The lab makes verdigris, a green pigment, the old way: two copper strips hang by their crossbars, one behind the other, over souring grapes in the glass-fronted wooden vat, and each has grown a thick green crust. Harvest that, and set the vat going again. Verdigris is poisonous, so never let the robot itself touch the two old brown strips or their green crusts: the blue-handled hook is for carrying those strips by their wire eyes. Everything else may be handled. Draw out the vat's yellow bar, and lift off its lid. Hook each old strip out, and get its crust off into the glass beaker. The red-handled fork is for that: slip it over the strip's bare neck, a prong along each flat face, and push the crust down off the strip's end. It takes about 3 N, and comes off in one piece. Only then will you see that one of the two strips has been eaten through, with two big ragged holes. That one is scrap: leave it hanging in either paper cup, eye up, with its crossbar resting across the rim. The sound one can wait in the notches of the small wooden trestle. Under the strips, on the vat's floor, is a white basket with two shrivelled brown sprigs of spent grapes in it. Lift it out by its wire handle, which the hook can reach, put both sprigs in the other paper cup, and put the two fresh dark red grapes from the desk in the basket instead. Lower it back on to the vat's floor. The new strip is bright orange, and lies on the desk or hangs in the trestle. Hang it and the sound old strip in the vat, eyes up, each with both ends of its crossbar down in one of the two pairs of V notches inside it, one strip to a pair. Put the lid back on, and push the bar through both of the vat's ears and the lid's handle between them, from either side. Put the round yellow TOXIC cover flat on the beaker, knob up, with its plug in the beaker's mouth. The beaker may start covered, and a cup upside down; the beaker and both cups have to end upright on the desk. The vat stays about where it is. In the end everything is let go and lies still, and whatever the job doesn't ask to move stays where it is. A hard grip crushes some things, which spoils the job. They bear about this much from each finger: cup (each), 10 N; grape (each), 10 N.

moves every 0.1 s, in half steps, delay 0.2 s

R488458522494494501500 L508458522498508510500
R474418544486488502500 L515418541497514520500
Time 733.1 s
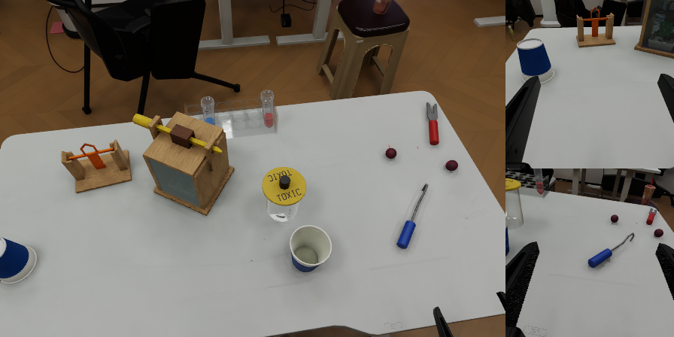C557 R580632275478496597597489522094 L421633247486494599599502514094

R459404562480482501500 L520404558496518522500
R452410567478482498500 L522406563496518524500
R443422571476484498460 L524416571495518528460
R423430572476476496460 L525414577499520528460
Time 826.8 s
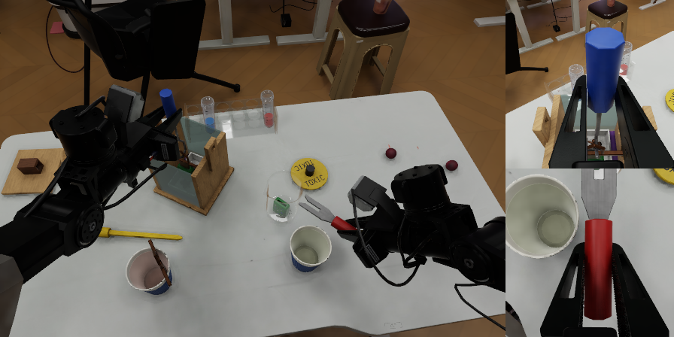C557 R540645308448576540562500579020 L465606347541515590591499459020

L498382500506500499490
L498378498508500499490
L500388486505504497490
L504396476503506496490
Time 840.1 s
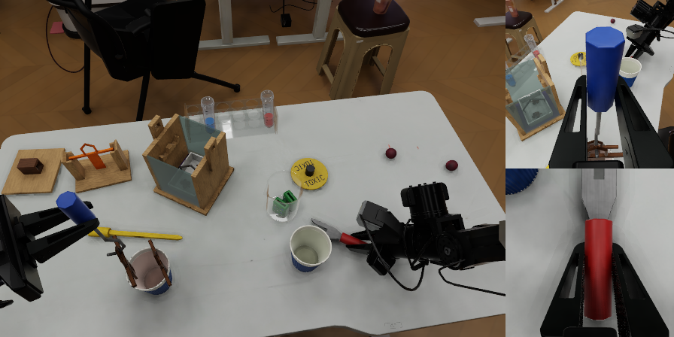C557 R550670311441575529543500590020 L453591287583512554554501416020

L498506500
hold
hold
hold
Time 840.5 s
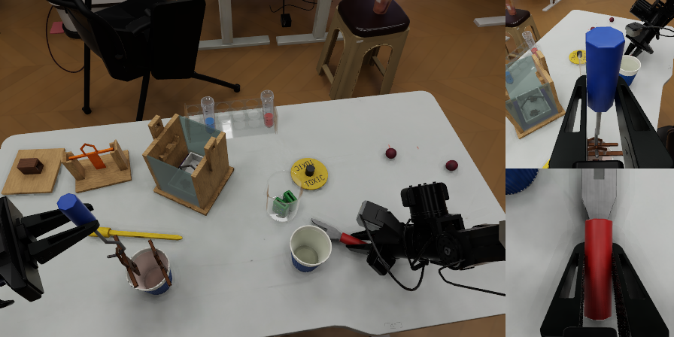C557 R550670311441575529543500590020 L452593288583512554554500416020

hold
hold
hold
hold
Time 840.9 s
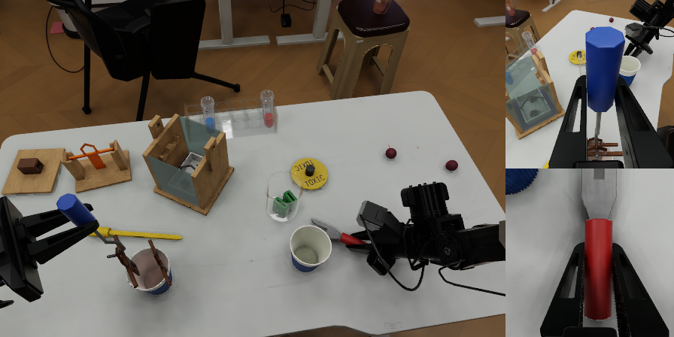C557 R550670311441575529543500590020 L452593288583512554554500416020

hold
hold
R500500500500500500522 L500522500
R500500500500500500522 L500546500
R502502500500500500517 L502560500
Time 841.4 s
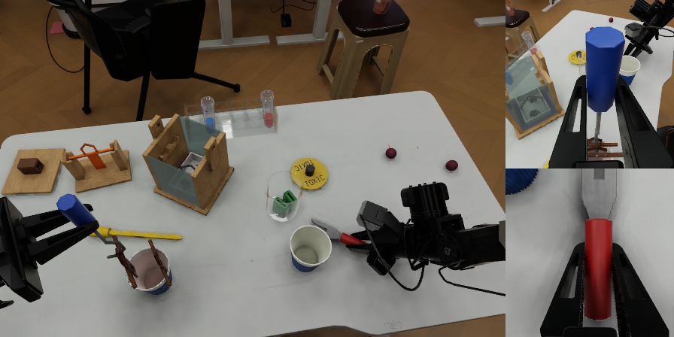C557 R550670311441575529543500590031 L452595288583512554554501416020

L502560500498502500490
L502558500
L502558498
L502548498
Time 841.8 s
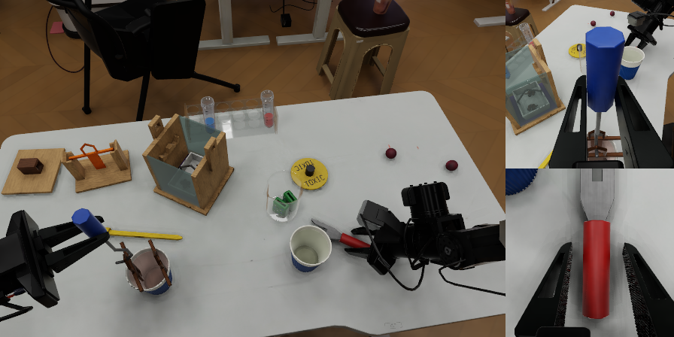C557 R550670311441575529543499590040 L452605288584512553554502416020

L500538498
R507480497 L500532500
R515460492 L502530500
R517446495 L502520498
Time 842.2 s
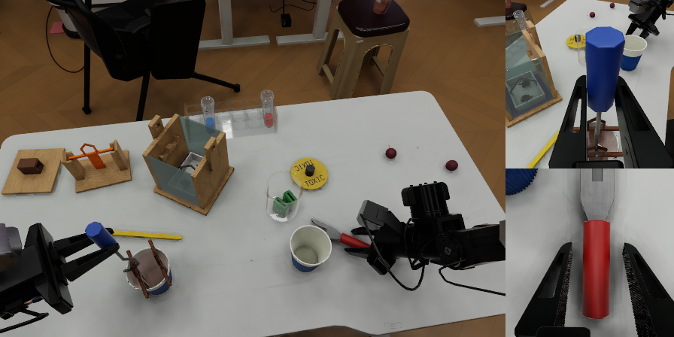C557 R550670310441576528543501590040 L452612288584512553554502416020

R519444497 L502510498
R511466498
R504486503
L511500506
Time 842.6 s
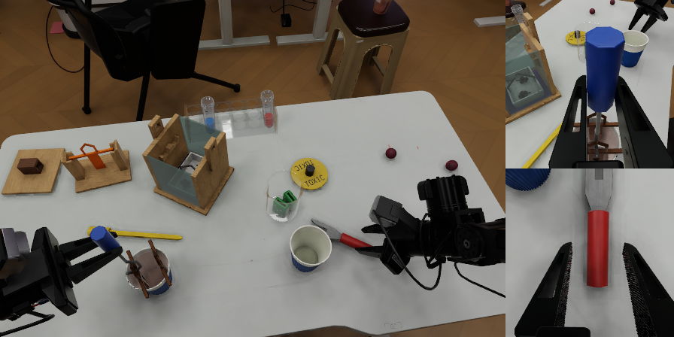C557 R554661309441575529543499590040 L452615288584512553554501416020

L520498512
L526498515
L526500515
L517500509
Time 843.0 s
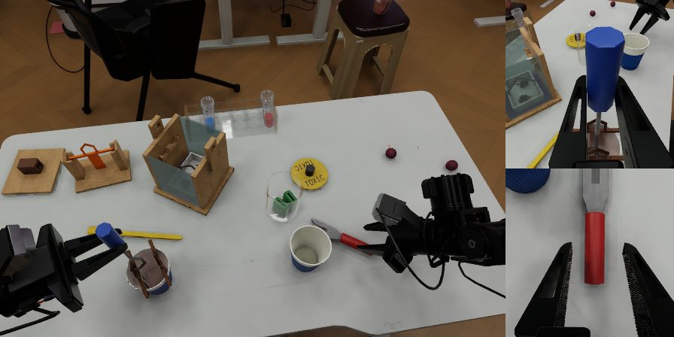C557 R554660309441575529543499590040 L455615290584512553554501416020

L506500503
hold
hold
L500482502
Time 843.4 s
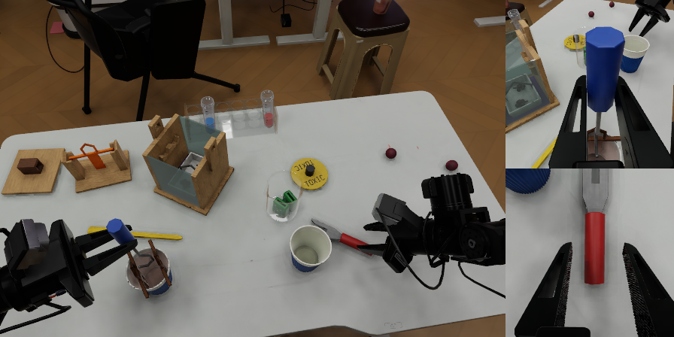C557 R554660309441575529543499590040 L457615291584512553553501415020

L500466502
L500470502
L500470500
L500474500
L500472500
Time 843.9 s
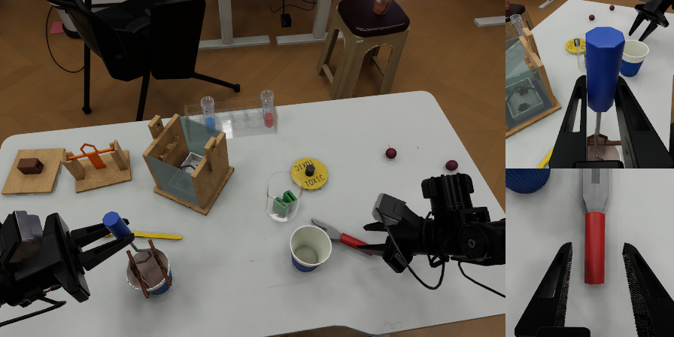C557 R553660309441575529543499590040 L457610291584512553553500415020

L500476500
L500480500
L500482500
L500482500
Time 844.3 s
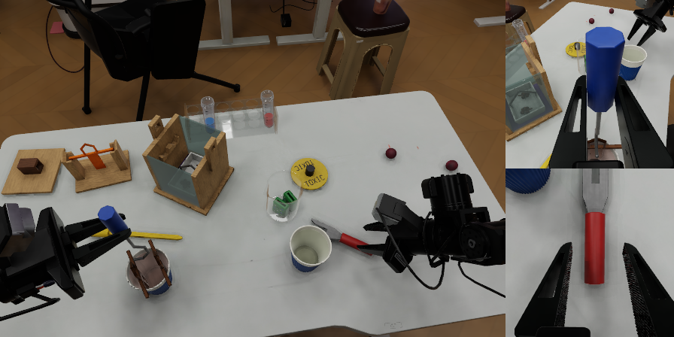C557 R554660309441575529543499590040 L457606291584512553553500415020

L500482498
L500486498
L500492500
hold
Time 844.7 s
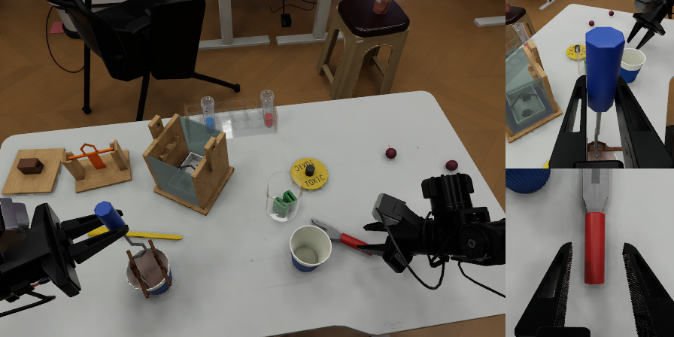C557 R554660309441575529543499590040 L457603291584512553553501415020

hold
hold
L505488527502492502490
L511476555503484505490
L517466566507484507490
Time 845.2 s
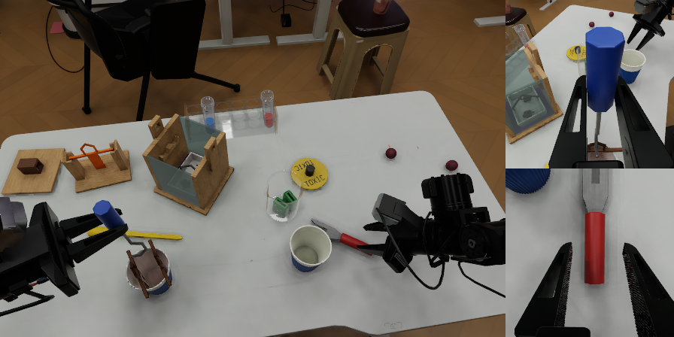C557 R554660309441575529543499590040 L457602295581513557557501418020

L513480541505492505490
L513484541504492501490
L512486559502486502490
L516478570504486503490
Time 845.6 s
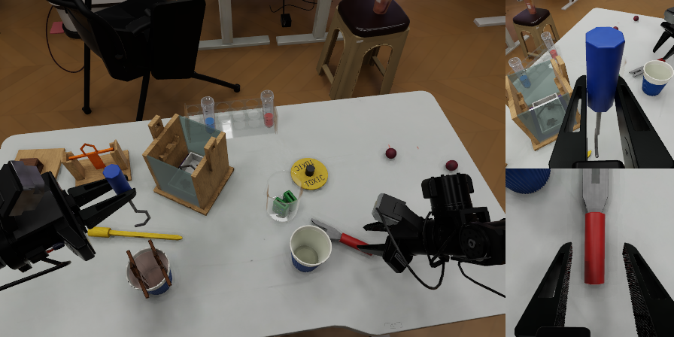C557 R554660309441575529543499590040 L459598305575514565565505424020

L513488545502492500490
L513492545502492500490
L512490561502488502490
L516482572504486501490
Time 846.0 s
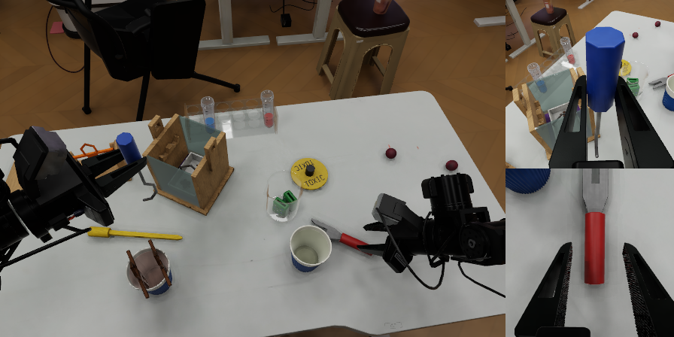C557 R554660309441575529543499590040 L461596315569514571571507429020

L512492547500492500490
L512498547500494500490
L510496563500488500490
L514488573502484498490
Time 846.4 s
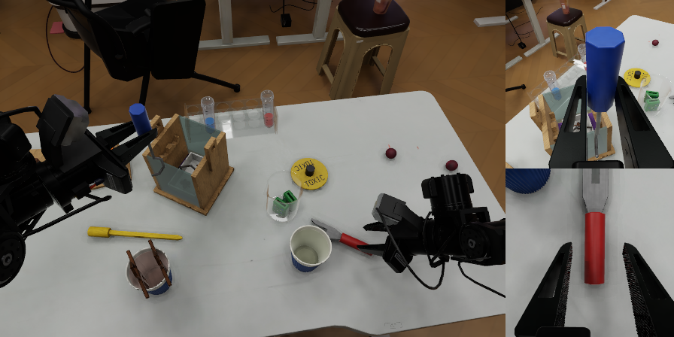C557 R554660309441575529543499590040 L462594326563514576576507435020

L512498547500492498490
L515504545498492498490
L512502559498486498490
L516496564502488498490
